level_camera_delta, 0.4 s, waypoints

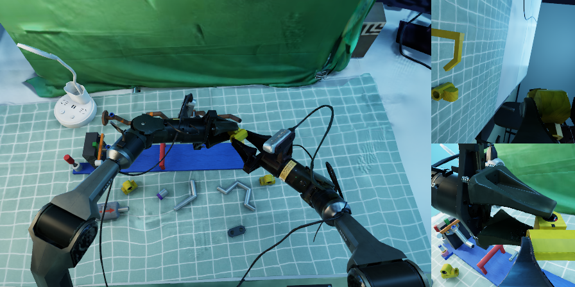R 80 690 342, -73 16 67, 68 33 66, 44. L 46 682 364, 93 33 19, 30 -94 16, 36. Camera 902, 1 90 43, 100 -2 0

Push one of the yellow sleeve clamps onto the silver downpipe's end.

R500500500500500500487 L468491494502499503500
